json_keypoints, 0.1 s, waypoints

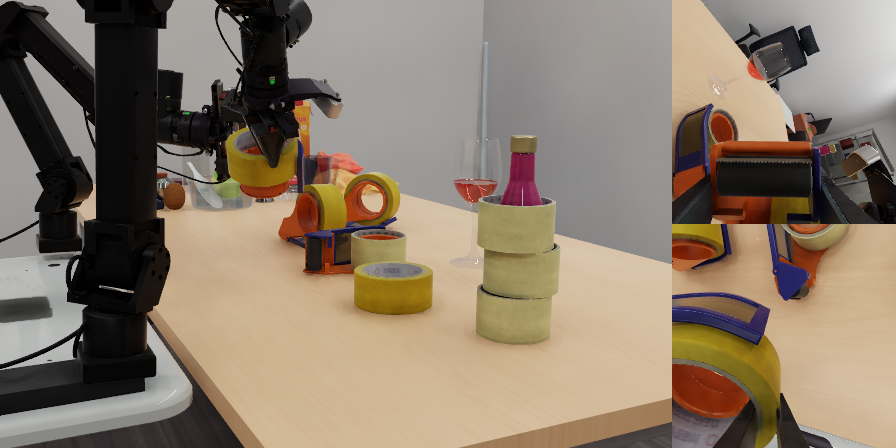R 260 -32 185, 18 38 -91, 0 -92 -39, 11. L 301 101 201, 84 -53 -10, -15 -41 90, 60. Camera -103 -1048 288, 41 89 -18, 91 -42 0
{"right": {"points": [237.8, -77.7, 293.4, 259.8, -17.5, 190.8, 259.6, -46.5, 178.6]}, "left": {"points": [200.0, 164.5, 212.9, 294.8, 84.3, 236.9, 307.0, 117.1, 164.8]}}

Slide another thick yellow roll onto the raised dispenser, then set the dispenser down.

{"right": {"points": [236.7, -76.8, 290.3, 259.0, -22.6, 185.1, 258.8, -41.1, 177.4]}, "left": {"points": [200.7, 165.5, 213.4, 298.2, 93.1, 218.7, 304.2, 109.2, 183.2]}}
